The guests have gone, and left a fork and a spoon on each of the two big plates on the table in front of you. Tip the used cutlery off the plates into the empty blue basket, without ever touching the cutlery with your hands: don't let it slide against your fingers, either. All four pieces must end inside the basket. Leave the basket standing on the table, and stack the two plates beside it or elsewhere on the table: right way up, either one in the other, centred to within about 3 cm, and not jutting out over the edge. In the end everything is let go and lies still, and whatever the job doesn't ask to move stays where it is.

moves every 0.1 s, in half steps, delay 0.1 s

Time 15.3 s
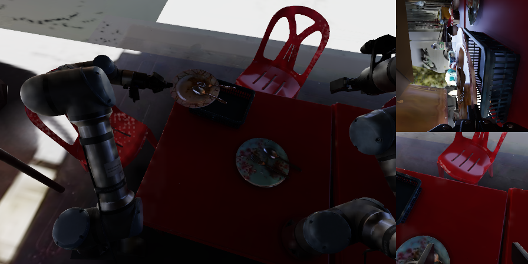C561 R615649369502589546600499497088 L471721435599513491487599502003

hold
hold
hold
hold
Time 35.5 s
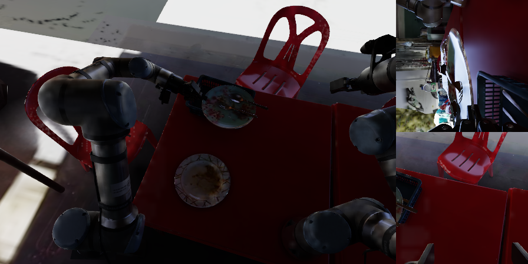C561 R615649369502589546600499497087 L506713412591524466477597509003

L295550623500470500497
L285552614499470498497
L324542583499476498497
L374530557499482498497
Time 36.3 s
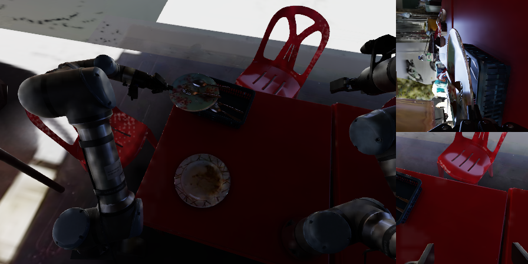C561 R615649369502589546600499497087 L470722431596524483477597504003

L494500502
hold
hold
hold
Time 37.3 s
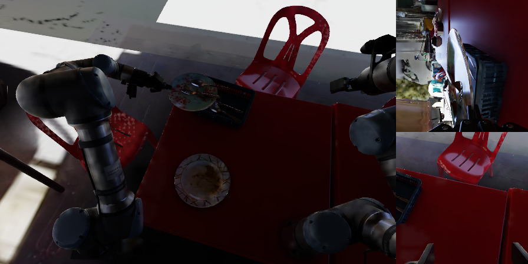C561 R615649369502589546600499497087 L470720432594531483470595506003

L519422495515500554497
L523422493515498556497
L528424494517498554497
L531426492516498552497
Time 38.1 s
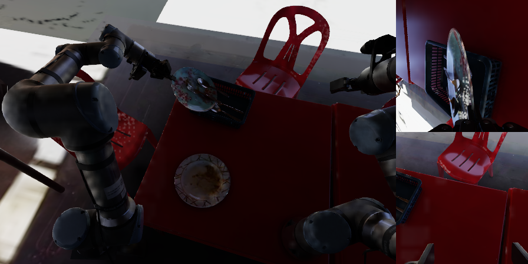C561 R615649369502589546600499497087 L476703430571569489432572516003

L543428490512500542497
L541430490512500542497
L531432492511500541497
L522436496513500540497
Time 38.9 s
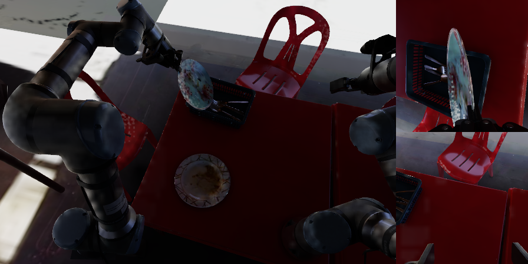C561 R615649369502589546600499497087 L482688429543590496412543521003

L457430510510500531497
L455426511508498527497
L455416511506498521497
L455408511505498513497
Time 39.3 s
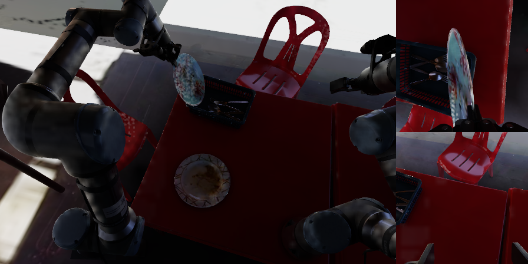C561 R615649369502589546600499497087 L477682430533594499408533523003

L470406490494512502497
L486406469484526493497
L500408451475538486497
L511412440469546482497
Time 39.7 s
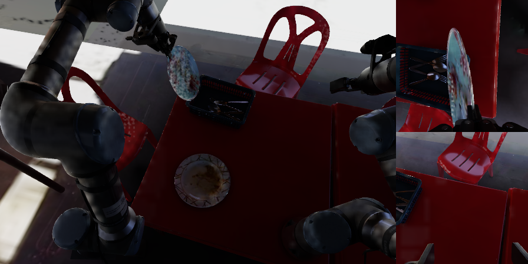C561 R615649369502589546600499497087 L473669428531595494409531527003

L511434451476536483497
L508454465482526488497
L505474479491514493497
L503486490496508495497
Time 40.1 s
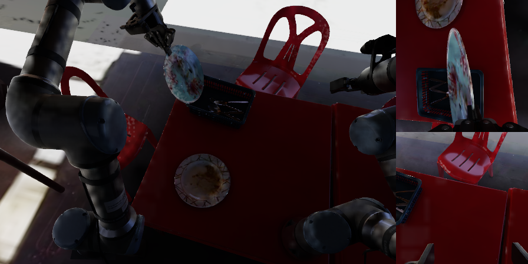C561 R615649369502589546600499497087 L474662423535592481415539536003

L502494495
hold
hold
hold
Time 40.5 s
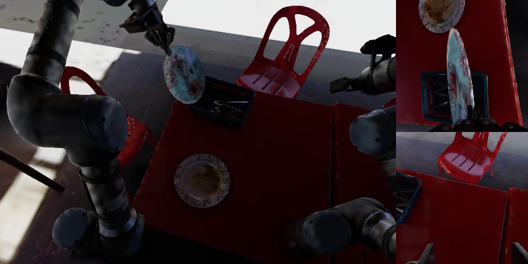C561 R615649369502589546600499497087 L475661422536591479417541538003

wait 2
L503514497498502501497
L514552482492512497497
L530606456481526490497
L551668422471542481497
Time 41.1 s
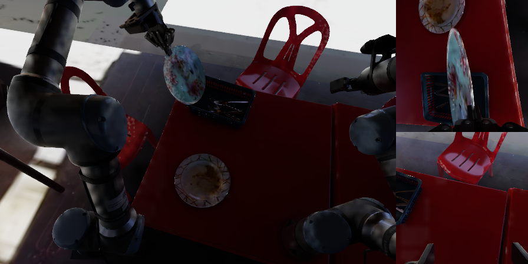C561 R615649369502589546600499497087 L475664421536590477418542539003

L567722380461556472497
L556686395467546476497
L562708360462552468497
L563720325457556461497
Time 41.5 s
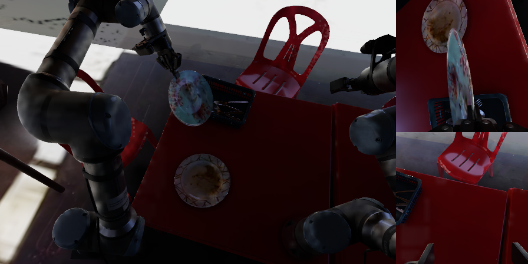C561 R615649369502589546600499497087 L482688409538582457432556548003

L550676352464544467497
L551688317461546459497
L547684291457544455497
L536644327466534462497
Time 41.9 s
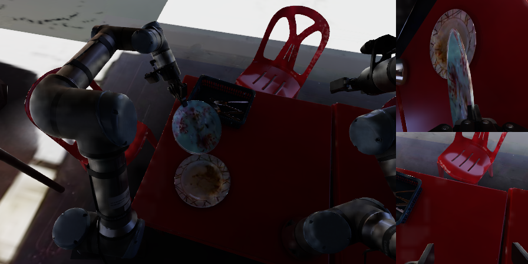C561 R615649369502589546600499497087 L489711389539567437453573549003

L533638309463534459497
L527620309465528460497
L523604315468526461497
L515580346473520470497
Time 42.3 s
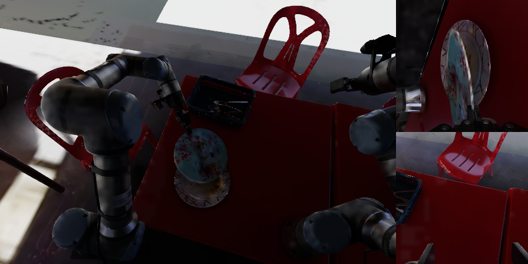C561 R615649369502589546600499497087 L492726369539552424471585543003

L510552393481512479497
L505530436489508487497
L503516464493504494497
L502508482
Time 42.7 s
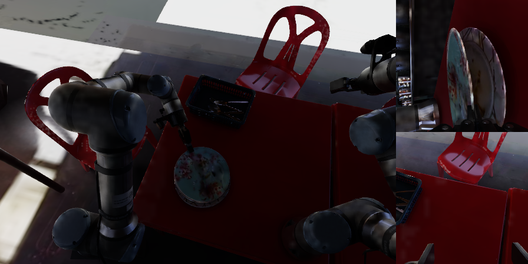C561 R615649369502589546600499497087 L494733355539541417482591537003

L500504489
L500502494
L500502496
hold
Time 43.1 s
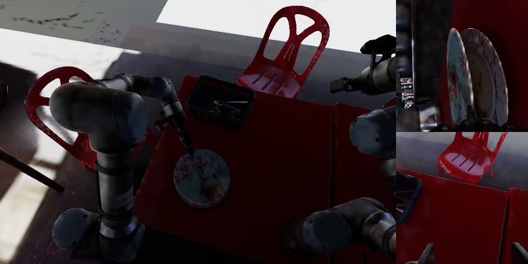C561 R615649369502589546600499497087 L494734353539540417483592536003

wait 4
L501508502
L501516502
L501522502503500501497
L501526502504500500497
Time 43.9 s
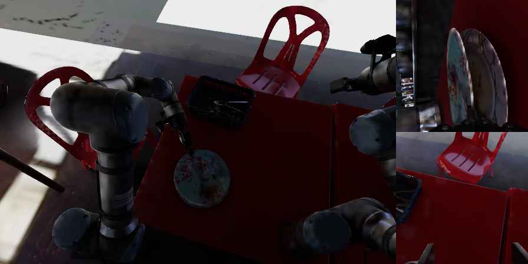C561 R615649369502589546600499497087 L494735353538539416483592536003

L500528500505500502497
L500526500507500502497
L498524501510500505497
L497522503516500507497
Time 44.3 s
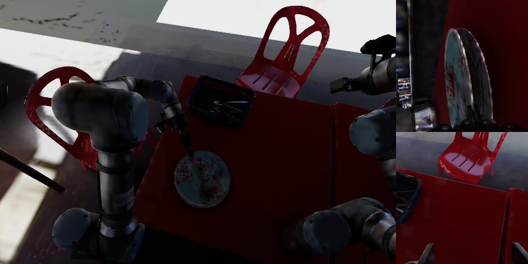C561 R615649369502589546600499497087 L494738353538541417483591538003

L502514495521500509514
L506506487526500511513
L508502486534500515520
L506498487540500519520
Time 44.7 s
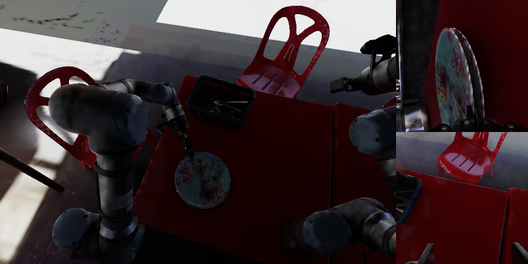C561 R615649369502589546600499497087 L495740352536550421479587545011

L504498494544500519512
L500500500547500521507
L495500510538500515500
L492500518528500513500
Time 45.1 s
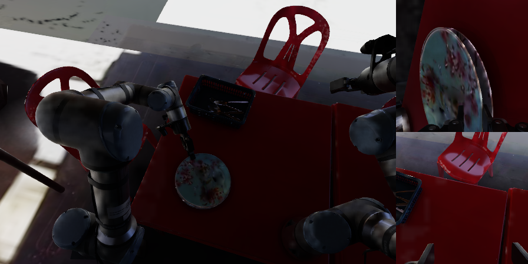C561 R615649369502589546600499497087 L495741351531566431472575560024

L489500526518500508500
L488498530510500505500
L485496534
L485494538
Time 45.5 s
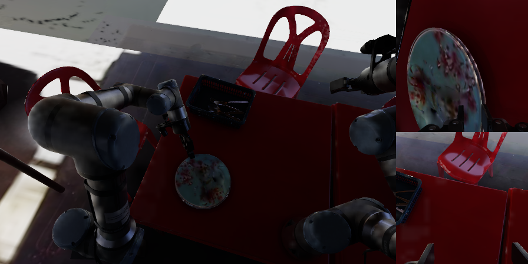C561 R615649369502589546600499497087 L494741354529571436470570565024

L484478536502498499511
L486462531500500500511
L485432534500500500540
L484406536502500499540
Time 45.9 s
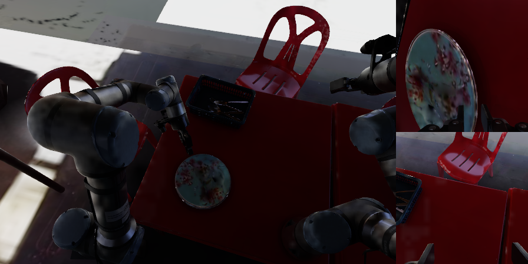C561 R615649369502589546600499497087 L492739357529572436470570565028

L488386530502500499540
L492378523502500499540
L495374515502500499540
L497372508502500499525
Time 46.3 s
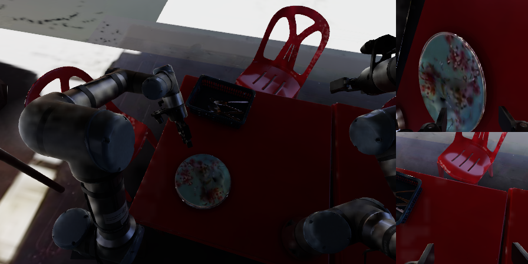C561 R615649369502589546600499497087 L491727360529571436470570565066

L498402505502500499518
L497432503502500499514
L499460503
L499478503
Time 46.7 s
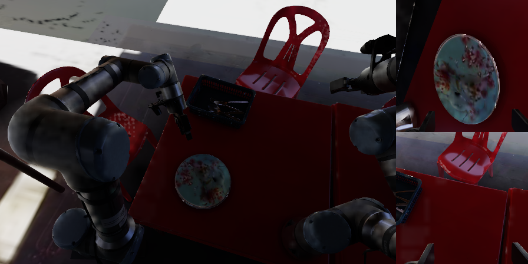C561 R615649369502589546600499497087 L490715361529572436470570565087

L499488503
L499492503
L499496503
L499498503
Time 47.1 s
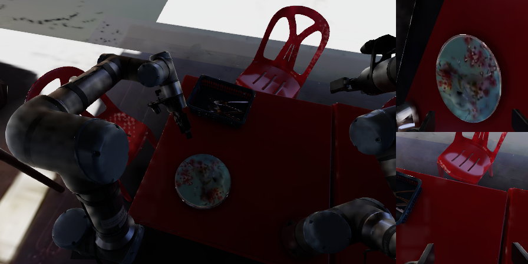C561 R615649369502589546600499497087 L490713361529572437470570565087

hold
hold
hold
hold
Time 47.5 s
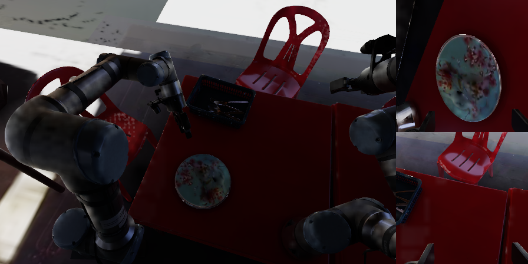C561 R615649369502589546600499497087 L490712361529572437470569565087

hold
hold
hold
hold
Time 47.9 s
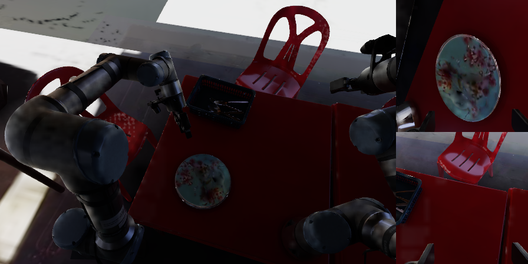C561 R615649369502589546600499497087 L490712361529572437470569566087

hold
hold
hold
hold
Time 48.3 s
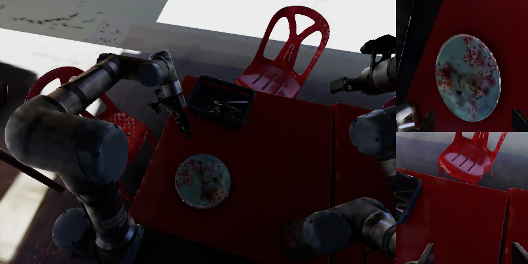C561 R615649369502589546600499497087 L490713361529572437470569566087

done
